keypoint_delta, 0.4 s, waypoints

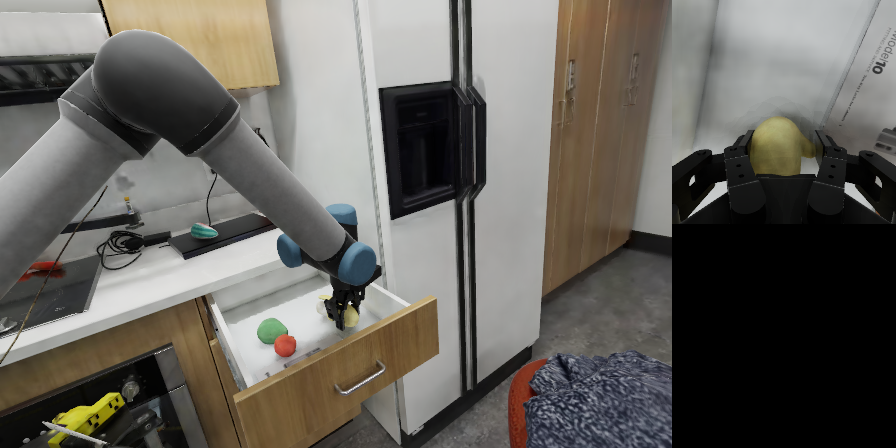R -35 501 726, -6 100 5, -66 0 -75, 51. Camera 378, -4 32 95, 99 13 0

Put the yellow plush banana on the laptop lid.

R501426501474501470526501530
